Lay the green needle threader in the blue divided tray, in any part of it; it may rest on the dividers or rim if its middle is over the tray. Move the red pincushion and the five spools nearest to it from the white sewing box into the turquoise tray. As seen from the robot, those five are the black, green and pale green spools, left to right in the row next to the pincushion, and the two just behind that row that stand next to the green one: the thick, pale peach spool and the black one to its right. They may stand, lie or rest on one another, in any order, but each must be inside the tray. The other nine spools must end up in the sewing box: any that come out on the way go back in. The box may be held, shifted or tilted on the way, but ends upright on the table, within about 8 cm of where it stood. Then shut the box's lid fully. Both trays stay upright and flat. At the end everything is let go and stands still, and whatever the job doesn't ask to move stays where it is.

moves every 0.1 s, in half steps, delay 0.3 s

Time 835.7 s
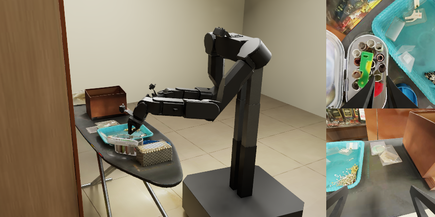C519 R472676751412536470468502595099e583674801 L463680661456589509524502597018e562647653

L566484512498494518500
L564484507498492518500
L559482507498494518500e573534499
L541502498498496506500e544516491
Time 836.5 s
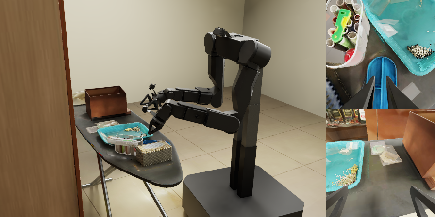C519 R472676751412536470468502595099e583674801 L486683669446584506517504599018e588665658

L500522494501500492500
L495520492501498492500
L493510491500500496500
L489502494499500497500e487488482
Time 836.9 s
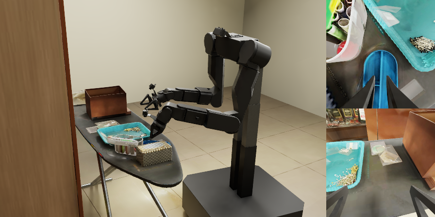C519 R472676751412536470468502595099e583674801 L488689669452588506516502599018e588665658

L487496495501500498500e485488482
L485492490
L484492479497498501500
L486494480498498499500
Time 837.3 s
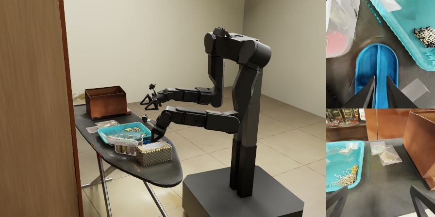C519 R472676751412536470468502595099e583674801 L490696671458591508516499599018e588665658

L487494482
L490494486
L492494486
L492494486
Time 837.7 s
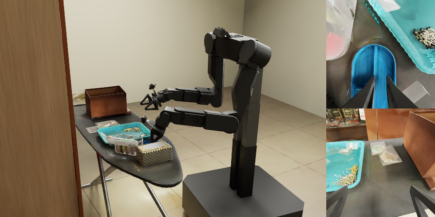C519 R472676751412536470468502595099e583674801 L489696671459591508517499599018e587664657

L492494486
L492494486
L493494489
L493494489
L495494490
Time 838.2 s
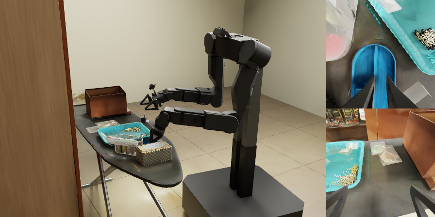C519 R472676751412536470468502595099e583674801 L489696670459591508516499599018e586664657

L497494490
L498494493
L497494497
L497494501
